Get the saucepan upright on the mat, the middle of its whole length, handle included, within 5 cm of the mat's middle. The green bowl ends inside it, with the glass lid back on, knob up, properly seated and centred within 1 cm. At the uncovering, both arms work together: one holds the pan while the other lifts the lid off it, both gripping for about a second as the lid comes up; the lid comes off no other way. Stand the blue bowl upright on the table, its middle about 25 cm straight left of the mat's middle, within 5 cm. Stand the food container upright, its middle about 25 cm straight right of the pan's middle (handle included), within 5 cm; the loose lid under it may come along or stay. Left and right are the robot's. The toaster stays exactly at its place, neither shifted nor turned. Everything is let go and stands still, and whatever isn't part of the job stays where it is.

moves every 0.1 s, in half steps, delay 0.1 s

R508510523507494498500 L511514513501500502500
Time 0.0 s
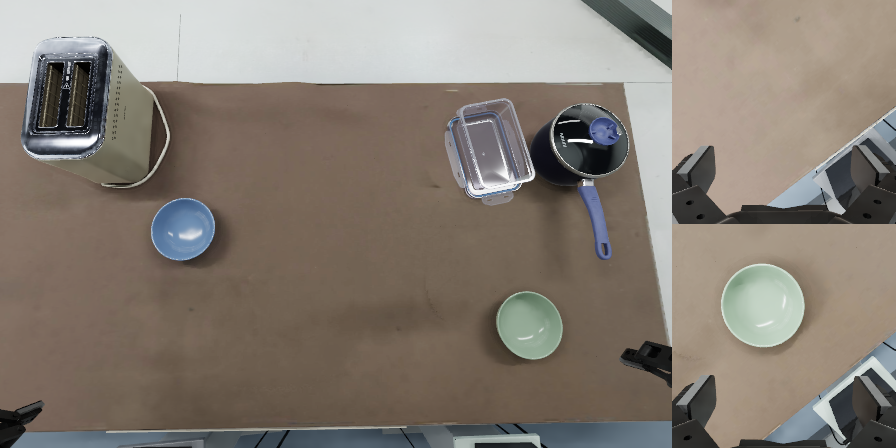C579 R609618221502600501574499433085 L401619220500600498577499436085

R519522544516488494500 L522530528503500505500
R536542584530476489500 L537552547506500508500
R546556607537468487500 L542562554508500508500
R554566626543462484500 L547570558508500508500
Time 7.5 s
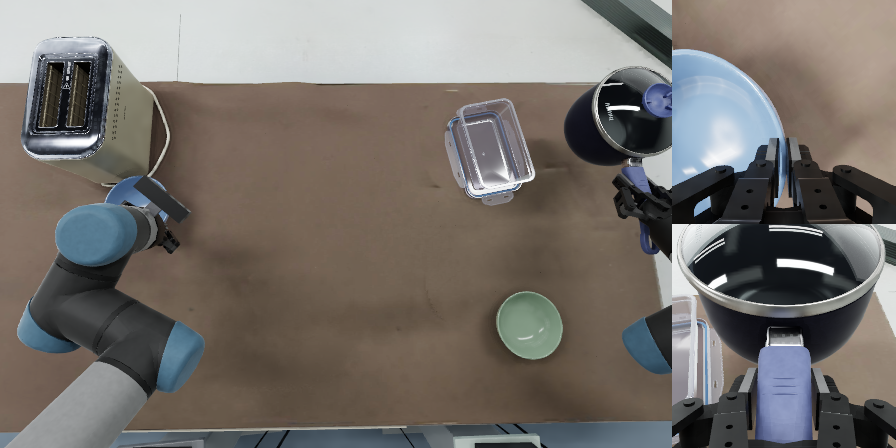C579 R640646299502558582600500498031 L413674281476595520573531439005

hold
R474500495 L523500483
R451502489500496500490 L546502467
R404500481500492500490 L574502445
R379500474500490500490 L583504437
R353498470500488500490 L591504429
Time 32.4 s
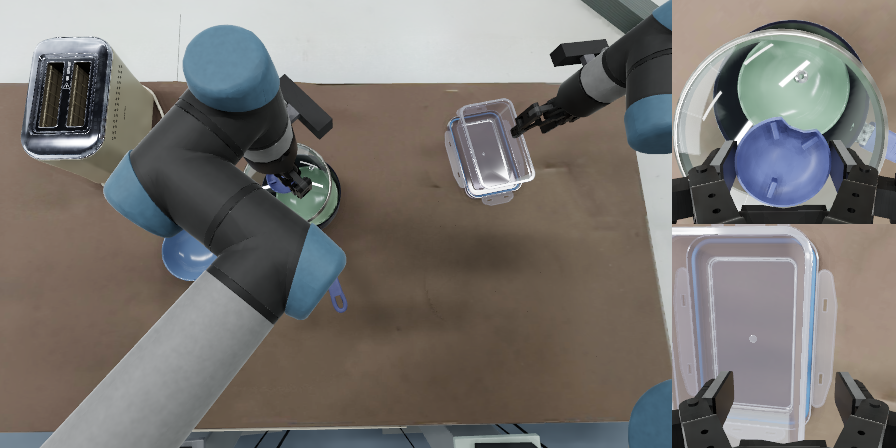C579 R608666331487599497597513521052 L485645298502600499570498429057

R511550497499500502484 L522556504
R503542497 L504544501
R501540496 L501534502
R501526496 L499526502
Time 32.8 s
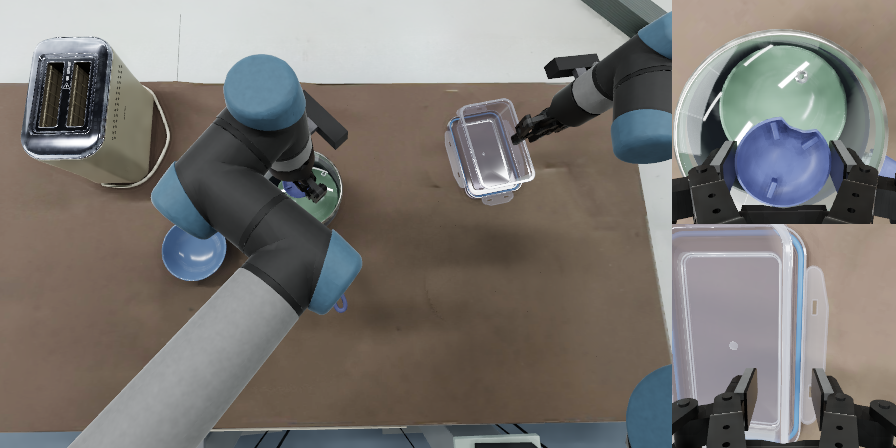C579 R609674331486599497597514521036 L488653299503600500570498429057

R501514496 L499526502
R501504498 L500518500
R499504498 L499508502
R501502498500500500464 L500502500500500500528
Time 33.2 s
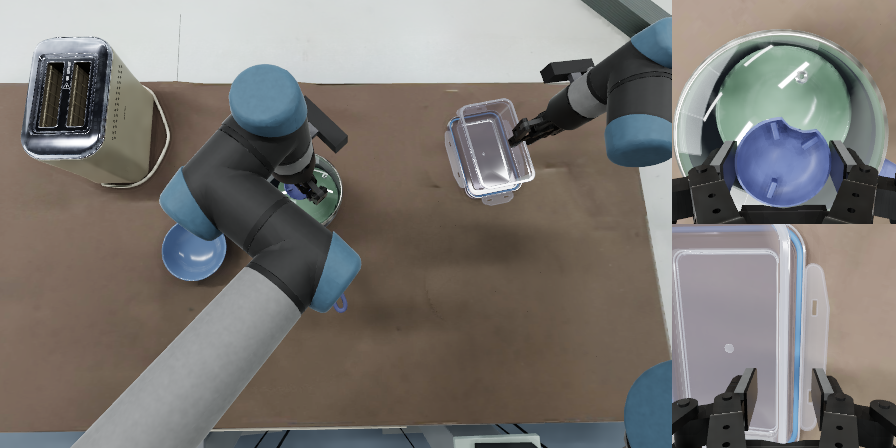C579 R609675331486599497597514521036 L488656299502600500570498429057

R501500498500500500464 L499502502500500500528
R500500500500500500466 L499502502500500500528
R500498500500500500480 L499500502500500500522
R500498500501500498493 L500500500500500500509
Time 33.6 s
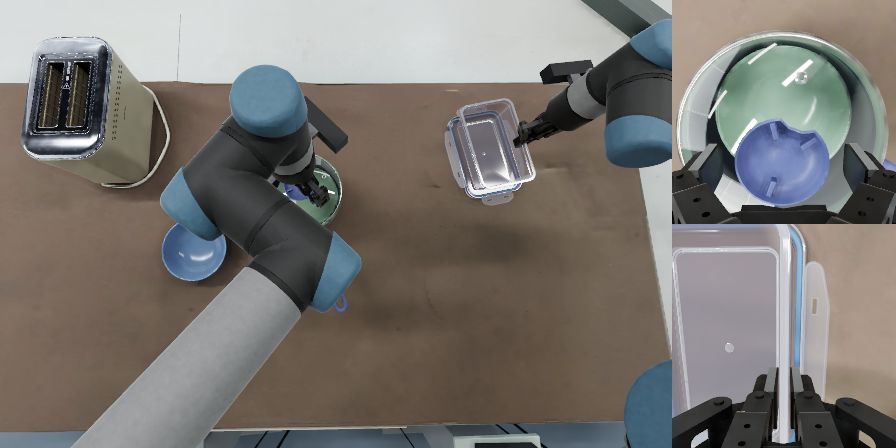C579 R609676331486599497597514521007 L488656299502600500570498429084

R500498500501500498493
R500498500500500500493
hold
hold
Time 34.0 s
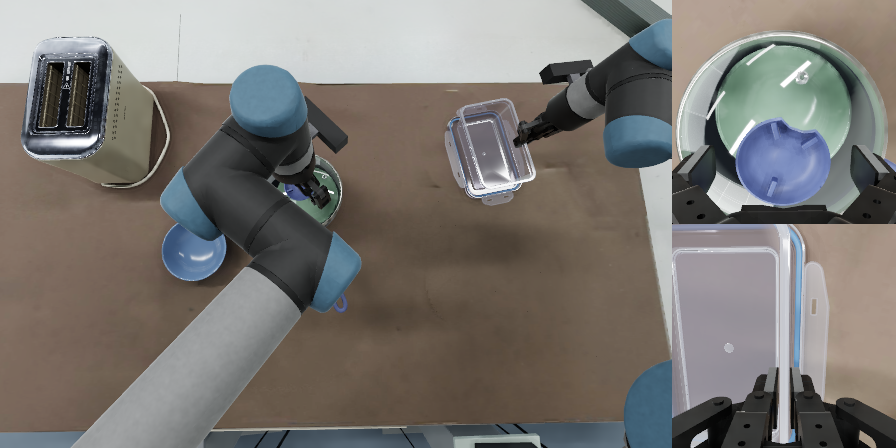C579 R609676331486599497597514521007 L488656299502600500570498429084

hold
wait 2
R500478500 L500474500
R500456500 L500450500
R500440500 L499410502
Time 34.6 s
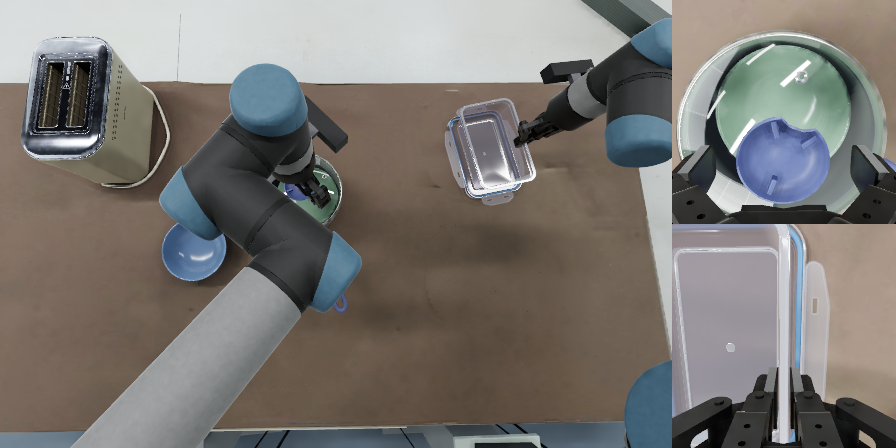C579 R609673331486599496597514521007 L488653299502600499570498429084

R499438502 L499390502
R499458504 L499394502
R499474504 L500416500
R499490502 L498454499
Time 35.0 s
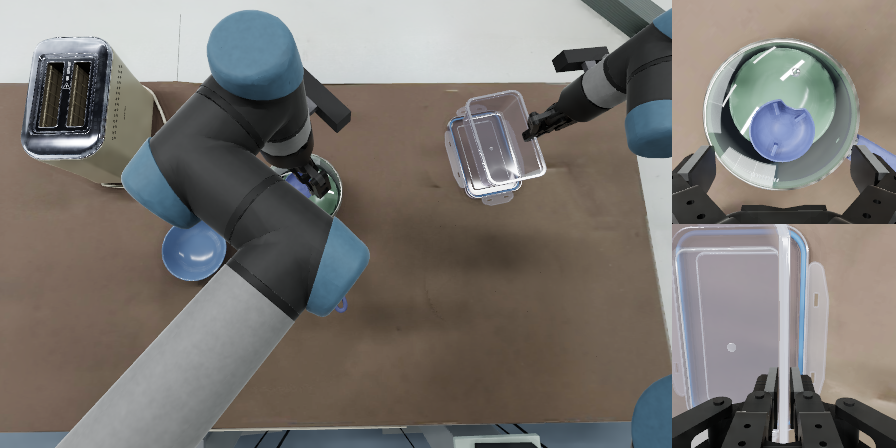C579 R609667331486599496597515521007 L488637299502600499570498429084

R499490502 L498474499
R499490502 L498490499
R499490502 L501490498
R499492502 L501490498
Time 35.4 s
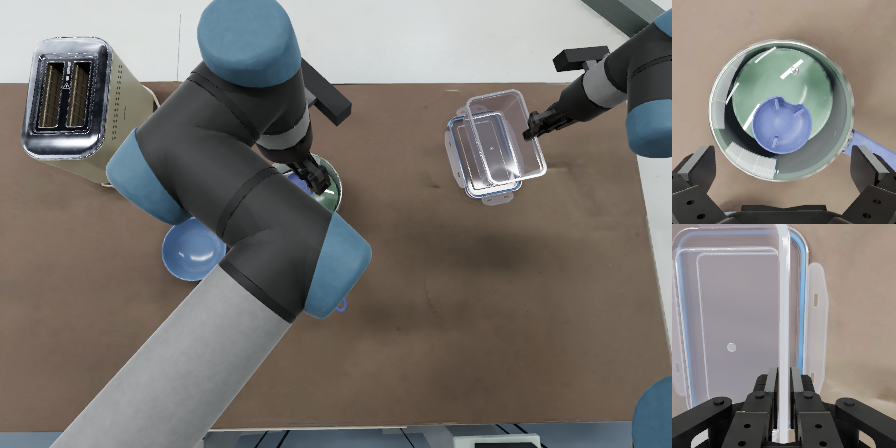C579 R609666331486599496597514521007 L488635299502600499570498429084

R499494502 L500494500
hold
hold
hold
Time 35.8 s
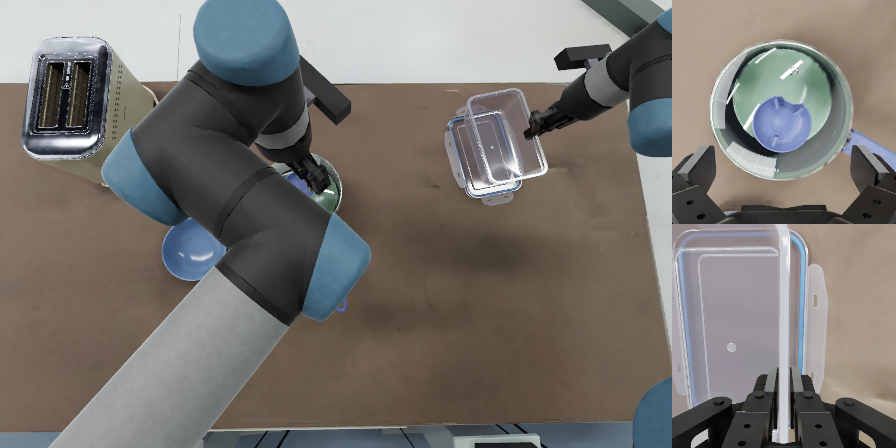C579 R609666331486599497597514521007 L488634299502600500570498429084

hold
R482500481
R463502461
R430502426
R411504406
R395504386
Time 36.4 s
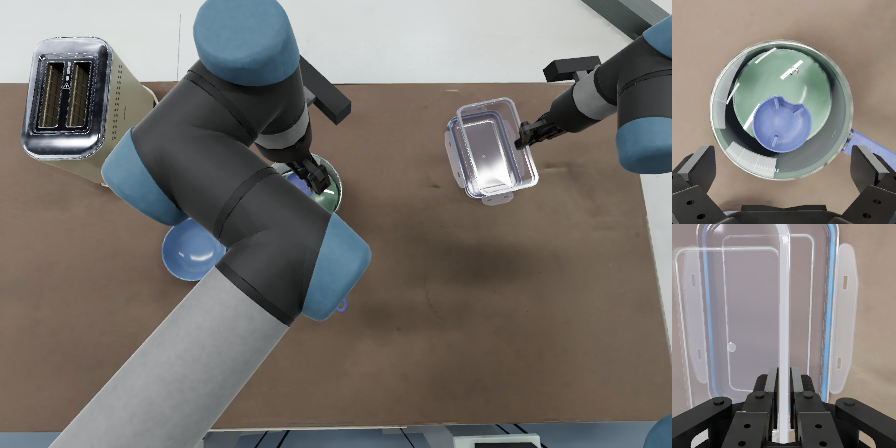C579 R599666320486599497597514521007 L488634299502600500570498429084

R392506385
R390506382
R390506382
R400512391
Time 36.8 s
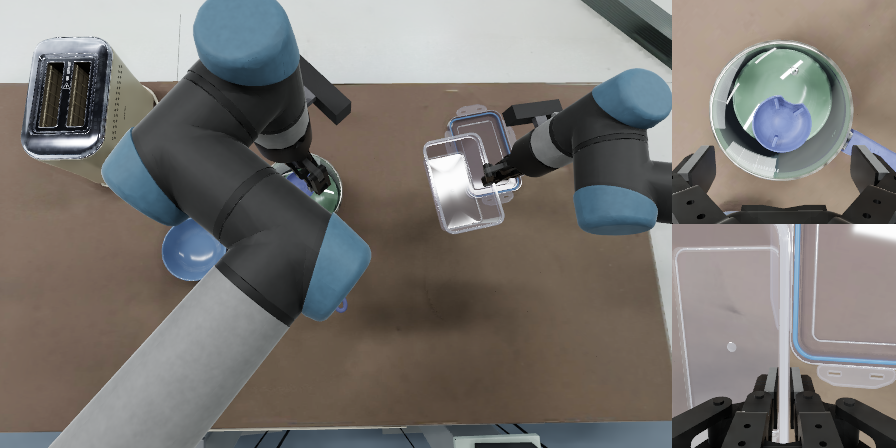C579 R580666300486599497597514521007 L488634299502600500570498429084

R410520402
R442536435
R467550460
R491550487
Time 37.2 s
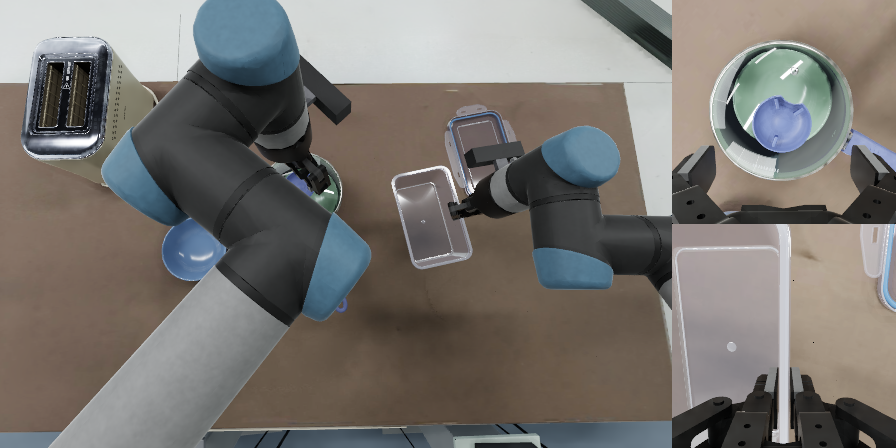C579 R568670287486599497597514521007 L488634299502600500570498429084

R496544491
R499528496
R500520494
R499512496
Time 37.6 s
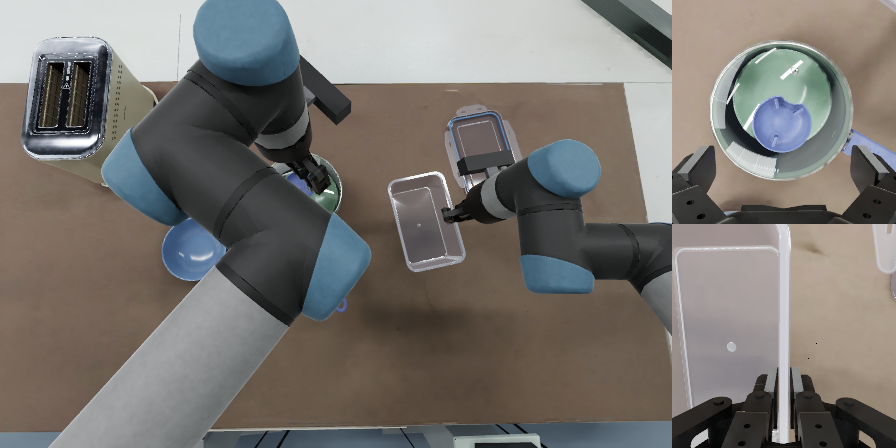C579 R567675286486599497597514521007 L488634299502600500570498429084

R499510496
R501510496
R501510496
R501508498
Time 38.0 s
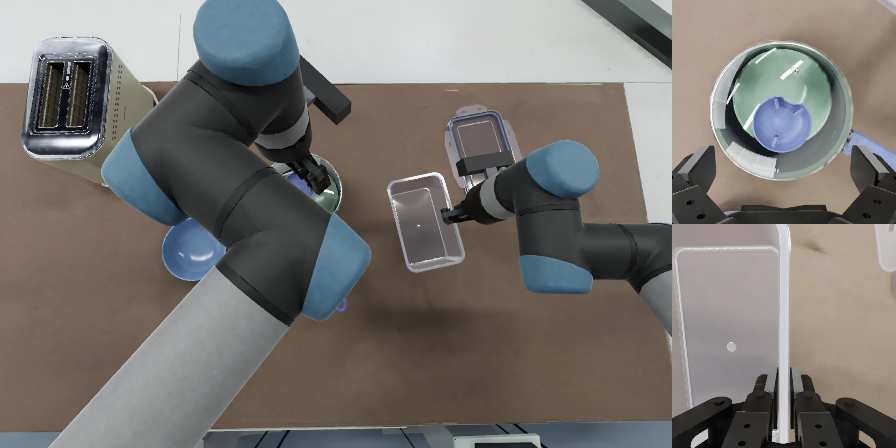C579 R567675286486599497597514521007 L488634299502600500570498429084

R501504498
hold
hold
R500500500500500500535
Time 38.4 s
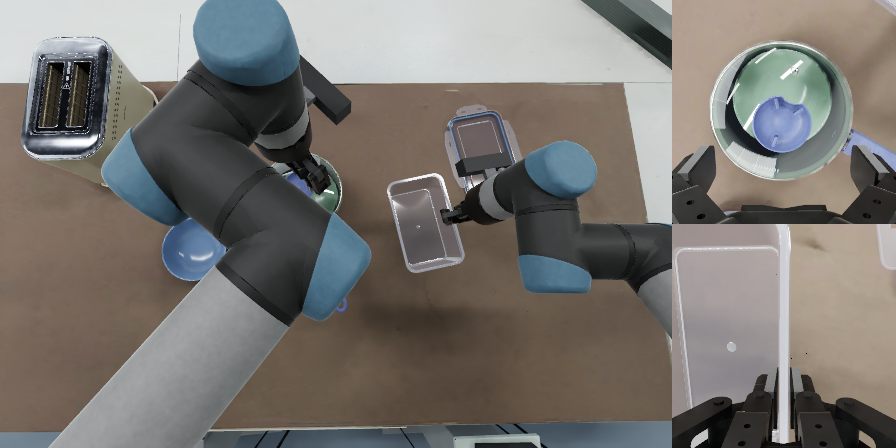C579 R567676286486599497597514521007 L488634299502600500570498429084

R500500500500500500535
R500498500500500500535
R500498500500500500525
R502478501500500500518
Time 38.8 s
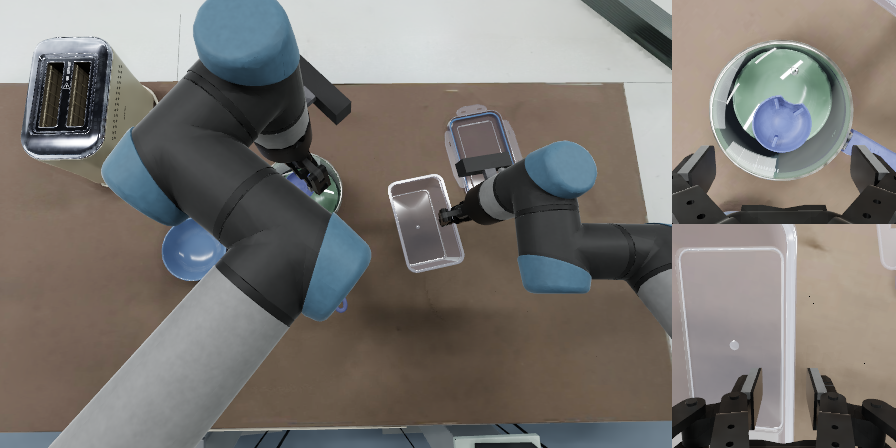C579 R567676286486599497597514521041 L488634299502600500570498429084

R506458502500500500506
R508424502501500498517
R507404504501500498513
R501386504502500499530
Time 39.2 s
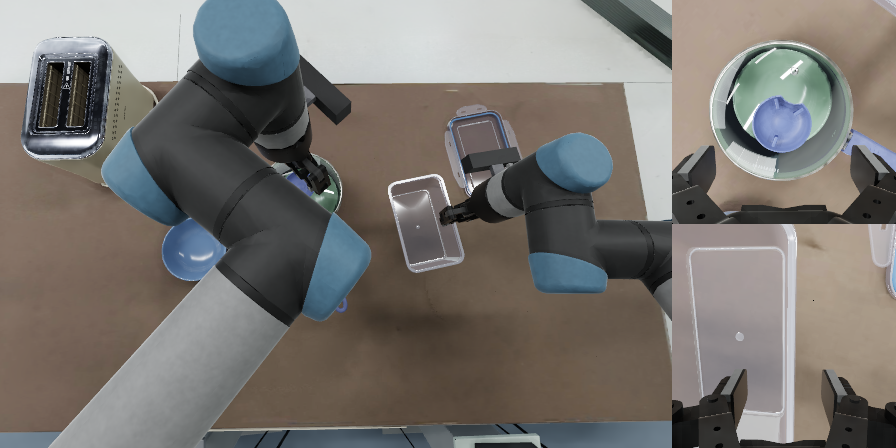C579 R568666286487599496597514521058 L488634299502600500570498429084

R497384503502500501519
R496406501502500501525
R498428501502500501513
R498462501502500501508
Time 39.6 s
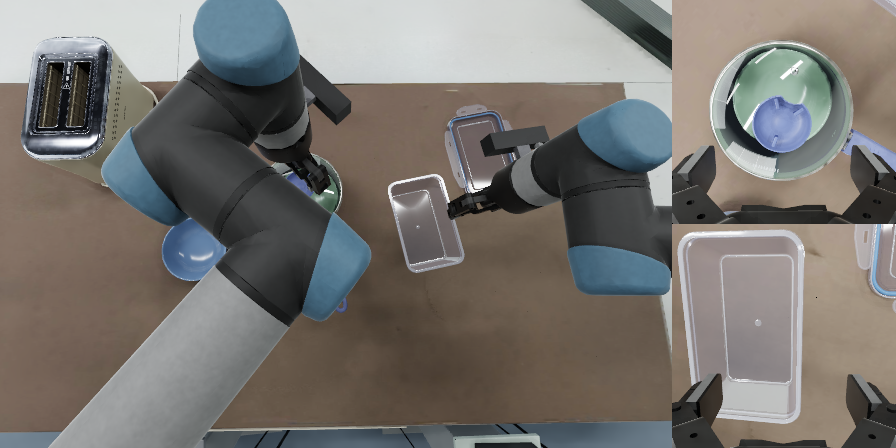C579 R568650286487599496597514521085 L488634299502600500570498429084

R499478504
R499492504
R499492504
R499494502
R499494502
R499494502
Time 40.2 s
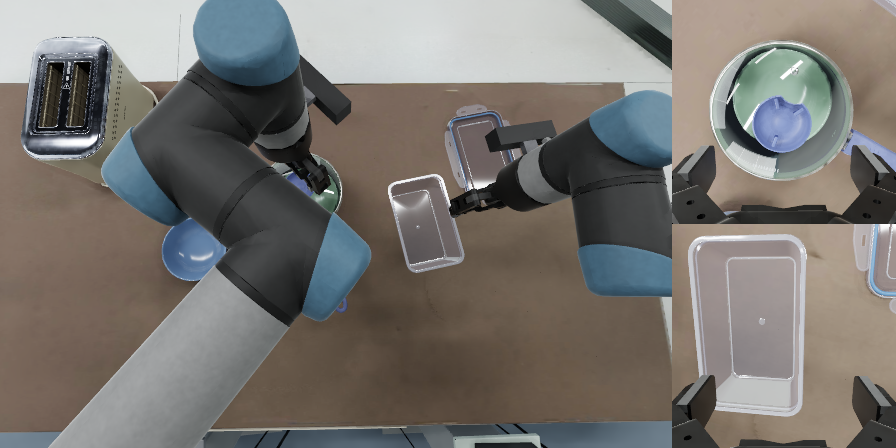C579 R568648286486599496597514521085 L488634299502600500570498429084

R500496500
hold
hold
hold
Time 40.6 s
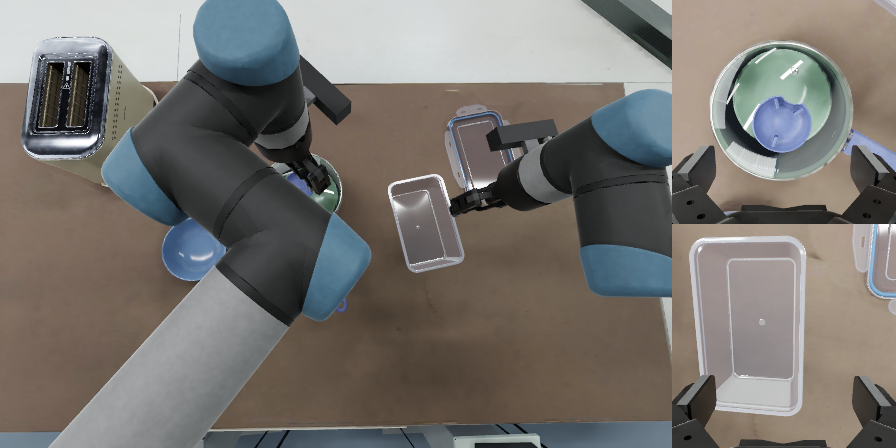C579 R568647286486599497597514521085 L488634299502600500570498429084

hold
hold
hold
hold
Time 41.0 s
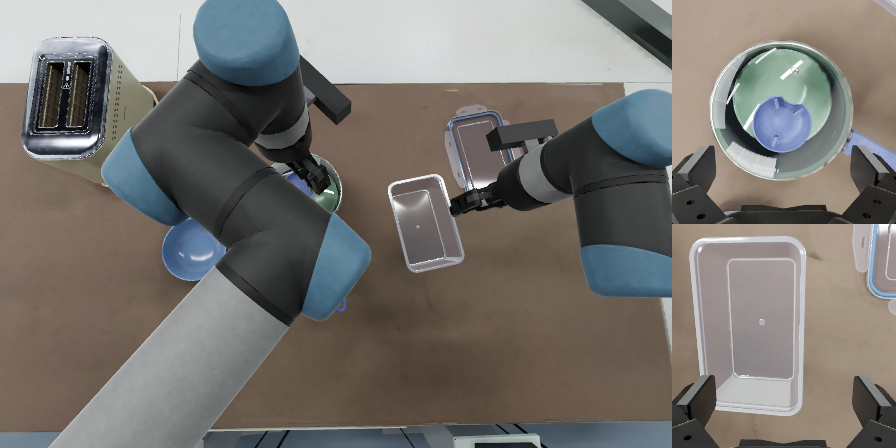C579 R568647286486599497597514521085 L488634299502600500570498429084

hold
hold
hold
hold
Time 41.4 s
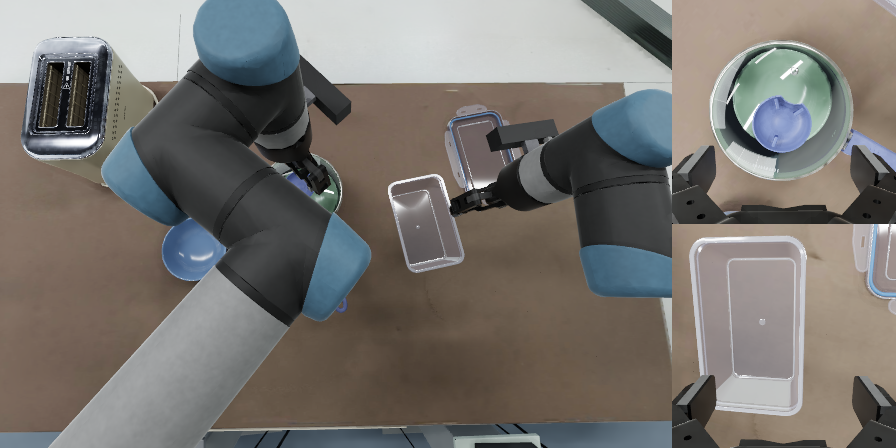C579 R568647286486599497597514521085 L488634299502600500570498429084

hold
hold
hold
hold
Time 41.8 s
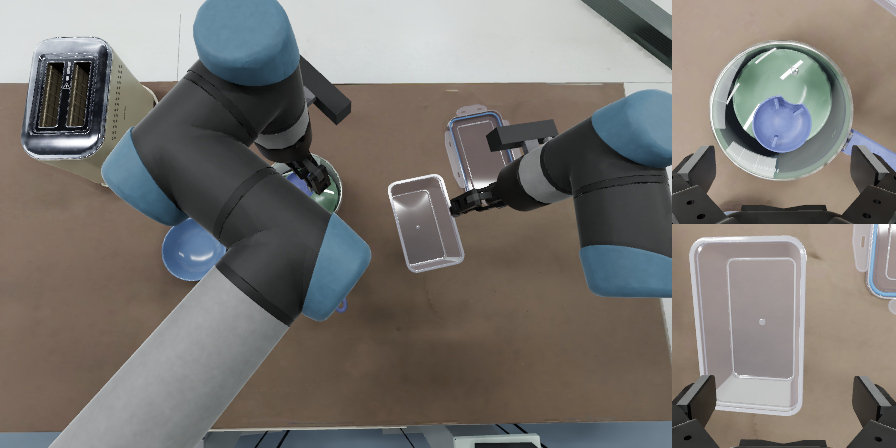C579 R568647286486599497597514521085 L488634299502600500570498429084

done
